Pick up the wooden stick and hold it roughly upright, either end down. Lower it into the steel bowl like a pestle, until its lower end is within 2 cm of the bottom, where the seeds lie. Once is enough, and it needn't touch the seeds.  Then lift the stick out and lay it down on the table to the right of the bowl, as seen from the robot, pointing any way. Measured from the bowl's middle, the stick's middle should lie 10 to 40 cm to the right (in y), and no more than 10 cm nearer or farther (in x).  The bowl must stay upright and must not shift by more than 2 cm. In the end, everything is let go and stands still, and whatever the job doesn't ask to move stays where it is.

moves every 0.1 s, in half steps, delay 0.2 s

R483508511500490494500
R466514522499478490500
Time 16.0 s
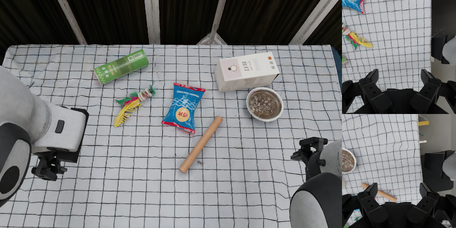C570 R571638264500600499485499401085e553552148 L444640281499600499488499401085e430552165

R448528530499472486492
R447532534499472486492
R464522525501482490494
R464524523501482490500
R460528527501478488500
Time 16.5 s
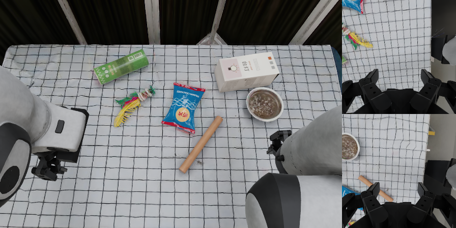C570 R561643270509600500505499400077e554550154 L444640281499600499488499401085e430552165

R454534527501480488500
R454538527503480490492
R460536529505478488492
R456538527503480488495
R454544527503480488500
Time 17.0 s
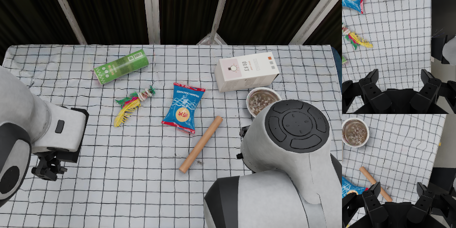C570 R551650276518598504524499403071e553547162 L444640281499600499488499401085e430552165

R460542531505478490500
R458542529505478490500
R458548525505480490492
R460548529507478488492
R464546525507480490494
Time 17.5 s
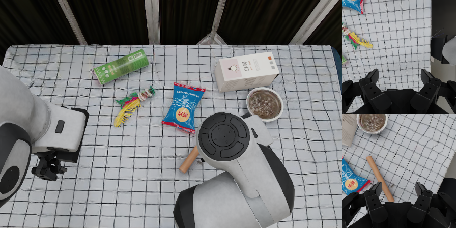C570 R539661283526596512543499410067e551545174 L444640281499600499488499401085e430552165

R468550526507478490500
R470552528507476490500
R472550524507480490500
R476550520507480492500
R484542521509480493500
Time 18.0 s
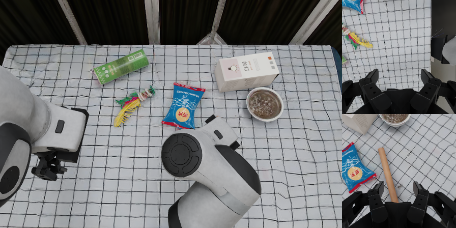C570 R530674288531592523561499421060e550545189 L444640281499600499488499401085e430552165

R485544515509482493500
R489532509504488494500
R493522512506490496500
R497520510506490498500
R500526504504490498500
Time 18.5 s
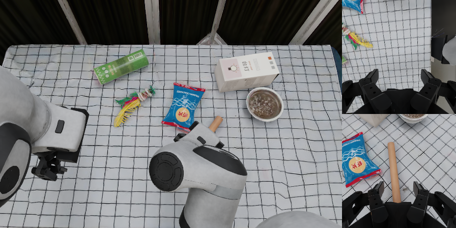C570 R526684292532589532572499431060e550547202 L444640281499600499488499401085e430552165

R500522504502492498500
R497514508504494498500
R498514506504494498500
R498518504502494498500
R498516506502494498500
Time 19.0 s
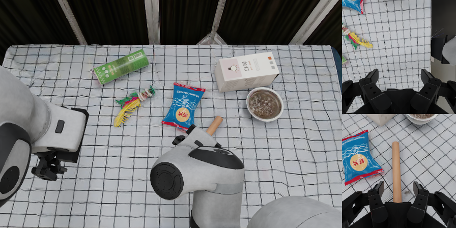C570 R526688293531587538577500437060e551549207 L444640281499600499488499401085e430552165

R498510506
R500506502
hold
hold
hold
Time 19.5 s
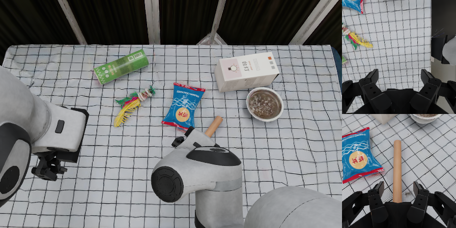C570 R526691293531586540579500439060e552550211 L444640281499600499488499401085e430552165

R500526506
R501546512
R503558514
R501530512
R499516508
R498516502
R502526502
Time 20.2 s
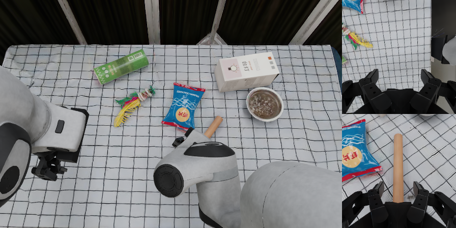C570 R526700295531587539579500439060e553554221 L444640281499600499488499401085e430552165

R502524504
R502516506
R500514502
R500516502
R500516504
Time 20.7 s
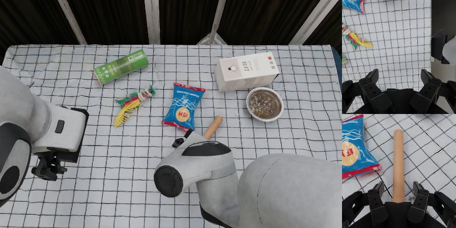C570 R526704296531586540579500439060e553557225 L444640281499600499488499401085e430552165

R500512504
R500506502500500500460
R500502500500500500460
R500500500500500500460
R500500500500500500460
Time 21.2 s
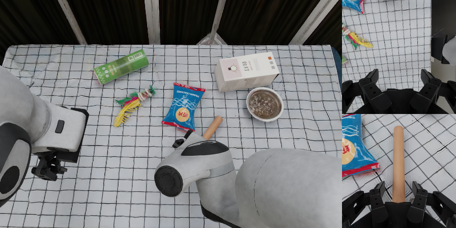C570 R526707296531587540579500439051e553558227 L444640281499600499488499401085e430552165

R500500500500500500464
R500500500500500500474
R500500500500500500475
R500500500500500500475
R500500500500500500475
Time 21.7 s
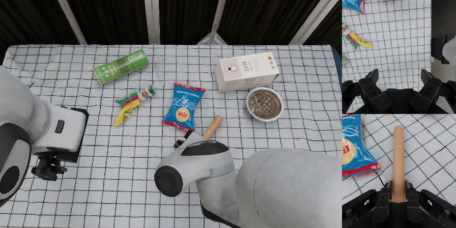C570 R527707296531587540579500439025e553558226 L444640281499600499488499401085e430552165

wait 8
R500464500498500502490
R500428500494500506490
R508402503485500511490
R510436499485500509490
R512456499481502513490
R504470498485502511490
R515446509483506513490
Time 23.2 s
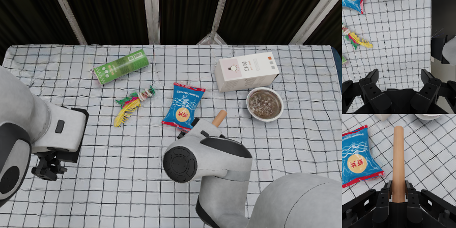C570 R528692297525591532579500439025e553550212 L444640281499600499488499401085e430552165

R514460503487506509490
R518456505481508513490
R514470505487506509490
R525456514483510515490
R531452518478516520490
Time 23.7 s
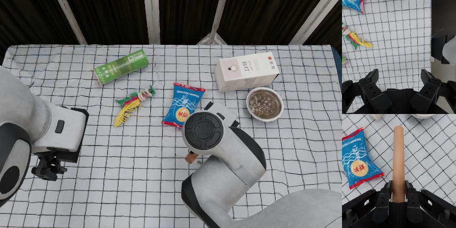C570 R531682299517597519575500434025e553548205 L444640281499600499488499401085e430552165

R548444528474518524490
R552442534476518524490
R546458528478518524490
R546466529480516525490
R532476524487510517490
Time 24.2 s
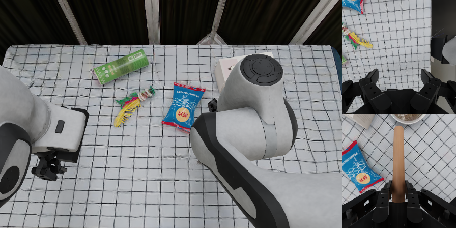C570 R542669305500600500564500423025e555547204 L444640281499600499488499401085e430552165

R532478524489510517490
R536476527486514521490
R538478523489512519490
R544478529489510519490
R536480527486514521490
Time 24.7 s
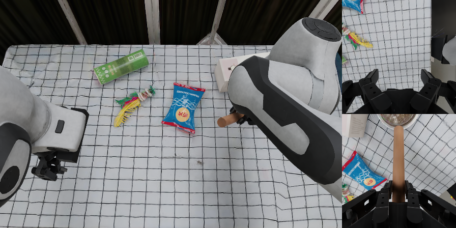C570 R553663312482598489553500415025e561550211 L444640281499600499488499401085e430552165

R534478527489512519490
R548480530490512521490
R538480529490514523490
R530482524491510519490
R544482529490512521490
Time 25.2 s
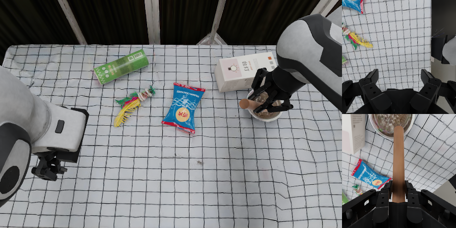C570 R563658318464592483542499409025e570555219 L444640281499600499488499401085e430552165

R538482531490516525490
R532484526495510520490
R540486523494510522490
R530482526492516525490
R545480535491520533490
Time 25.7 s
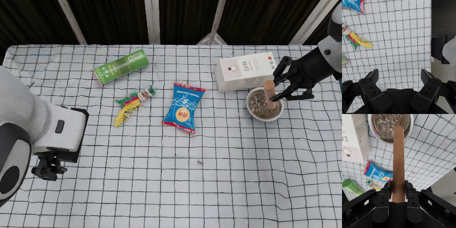C570 R574655325446582482531499405025e580563228 L444640281499600499488499401085e430552165

R552486530493518534490
R523490520496510522490
R511490519499510518490
R511488517497512520490
R523492514498512524490
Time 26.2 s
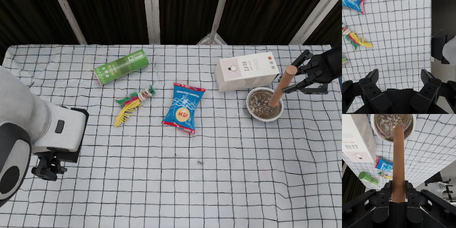C570 R584652331427567487517499401025e590572234 L444640281499600499488499401085e430552165

R518498507499506514490
R503496508501504508490
R497498508499504508490
R508506507499508510490
R514510505501508512490
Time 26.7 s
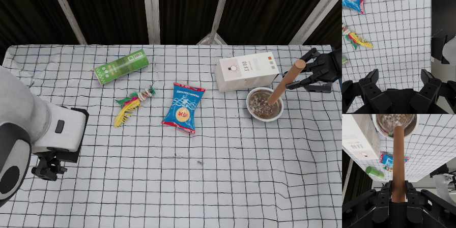C570 R586652334419557491510499400025e595577236 L444640281499600499488499401085e430552165

R509502509501506510490
R505500508501504508490
R502498504500502506490
hold
R500492502
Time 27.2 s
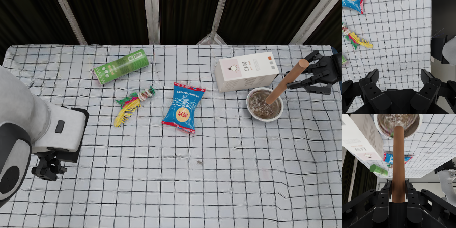C570 R589655335414552496504499400025e598580237 L444640281499600499488499401085e430552165

R498492502
R498494500
hold
hold
hold
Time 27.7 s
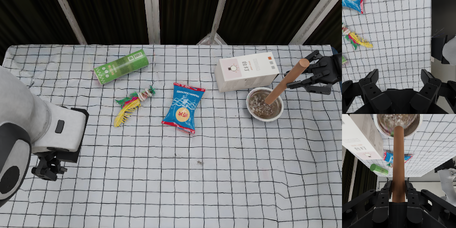C570 R589654336414551496504499400025e598581237 L444640281499600499488499401085e430552165

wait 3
R500526500
R498546502
R498556502
R500532502
R502518502
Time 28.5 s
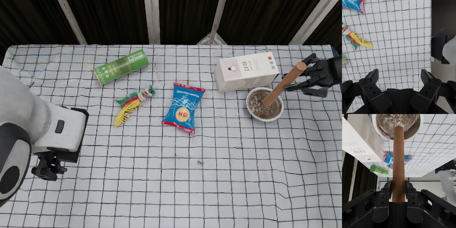C570 R588659335413550496504499400025e599582237 L444640281499600499488499401085e430552165

R502518500
R500528500
R500526500
R502518502
R502516502
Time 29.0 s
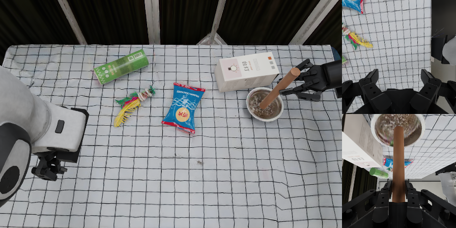C570 R588665335413550496504499400025e600584239 L444640281499600499488499401085e430552165

R502518502
R502520502
R502514500
R502508500
hold
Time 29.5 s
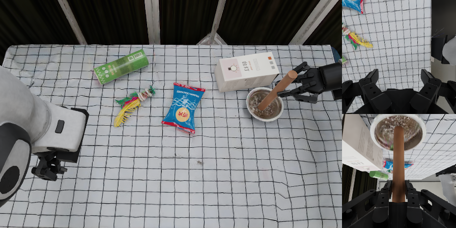C570 R588669335413550496504499400025e600586240 L444640281499600499488499401085e430552165

hold
hold
hold
hold
hold
hold
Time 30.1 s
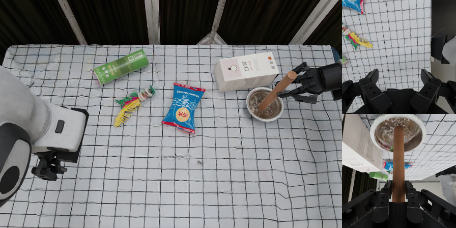C570 R588669336414550496504499400025e599585239 L444640281499600499488499401085e430552165

hold
R500452500
R500406500
R508392503501508488490
R516420505500516474490
R518478503498522468490
R514502505499520466490
R521516508497520466490
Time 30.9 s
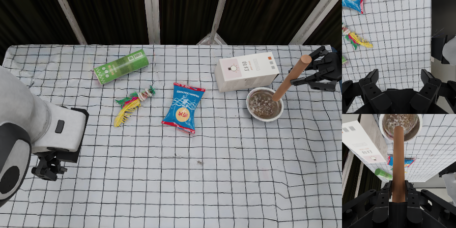C570 R591651337420561502497499400025e594575234 L444640281499600499488499401085e430552165

R527514508495520465490
R531516508495520465490
R533520511495520465490
R533524511490520467490
R537524513490520467490
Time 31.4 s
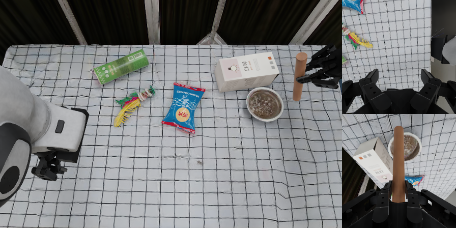C570 R598654340444582512479500402025e585565229 L444640281499600499488499401085e430552165

R541526511488520467490
R541530511489520465490
R539534511486520467490
R541536515486520467490
R543538515484520469490
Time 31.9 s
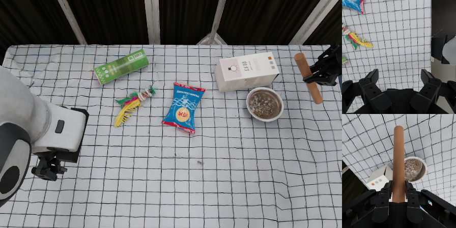C570 R608661343474596511461500408025e580565231 L444640281499600499488499401085e430552165

R543538515482520469490
R537544513482520469490
R535548513480520470490
R533554511480520470490
R533556511478520472490
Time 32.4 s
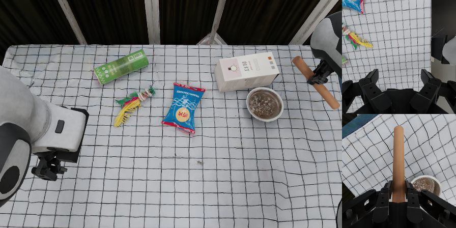C570 R618671347503600498445500416025e577573241 L444640281499600499488499401085e430552165

R529562510478516472490
R523566508478514474490
R516542507485510483490
R512544503487506485490
R512542501487504485490
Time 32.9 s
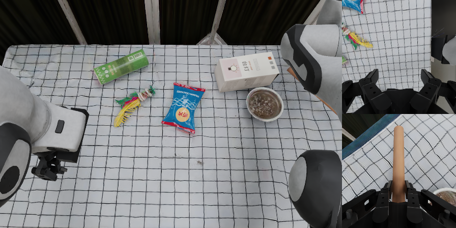C570 R625688349524594478434499425025e573590254 L444640281499600499488499401085e430552165

R510556501485502483490
R504548504489500487490
R506526500494502494490
R504516498498502498490
R504522498
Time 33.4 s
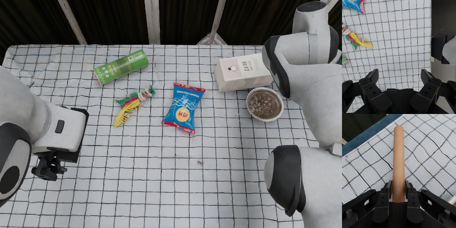C570 R626699349535588468432500426025e571605260 L444640281499600499488499401085e430552165

R500526500498500498490
R502518500
R502512500
R502512498498502498490
R502516498
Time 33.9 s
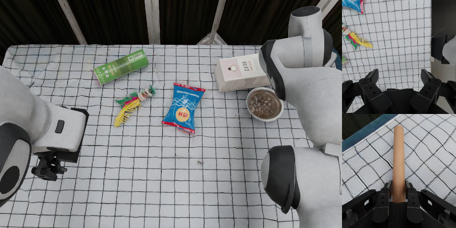C570 R627704349536587467432500426025e571609261 L444640281499600499488499401085e430552165

R502516498
R502506500
hold
hold
R500502496
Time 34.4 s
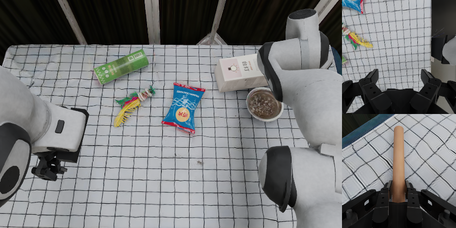C570 R627707349537586466432500427025e571612261 L444640281499600499488499401085e430552165

hold
hold
hold
hold
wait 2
R500500500500500500523
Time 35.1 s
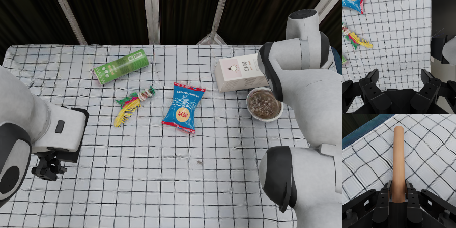C570 R627707349537586466432500427025e571611261 L444640281499600499488499401085e430552165

R500500500500500500523
R500500500500500500523
R500502500500500500515
R500502500498500500505
hold
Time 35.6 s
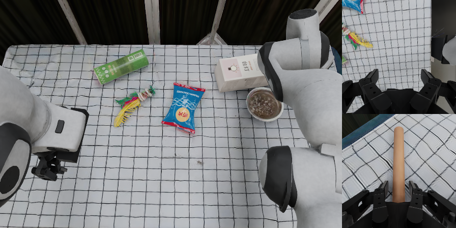C570 R627707349537586466432500427046e571611261 L444640281499600499488499401085e430552165

hold
hold
hold
hold
hold
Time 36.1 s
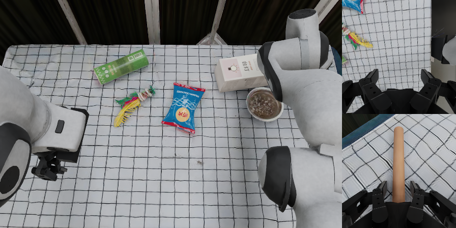C570 R627707349537586465432500427048e571612262 L444640281499600499488499401085e430552165

hold
R498468502
R498436504
R494406504
R490404503
R490414503
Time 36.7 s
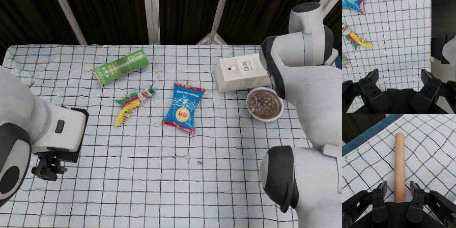C570 R627698350537586465432500427048e571609261 L444640281499600499488499401085e430552165

R489416507
R494448504
R498484500
R502512498
R502508500
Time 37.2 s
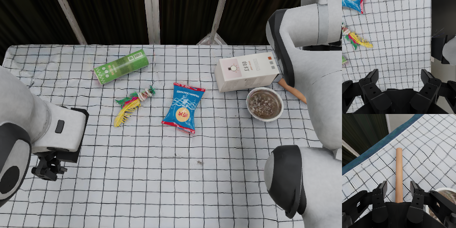C570 R624679351537586465432500427048e570602259 L444640281499600499488499401085e430552165

R500496502
R500496500
hold
hold
hold
